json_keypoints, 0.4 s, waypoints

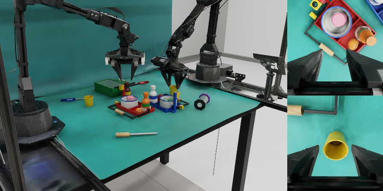R 6 -218 49, 0 0 -100, 100 1 0, 53. L -13 79 152, 13 -15 -98, -70 -72 1, 36. Camera -876 703 463, 72 -60 -35, -64 -77 0
{"right": {"points": [6.4, -217.8, 169.1, -30.2, -217.9, 49.2, 42.3, -217.4, 49.0]}, "left": {"points": [-29.1, 96.8, 270.1, -33.0, 59.1, 152.9, 6.0, 99.2, 152.0]}}

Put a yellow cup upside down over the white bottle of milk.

{"right": {"points": [6.7, -220.5, 162.7, -30.6, -220.3, 42.8, 43.1, -219.9, 42.5]}, "left": {"points": [-29.3, 94.8, 270.2, -33.2, 58.9, 152.3, 6.0, 99.3, 152.2]}}
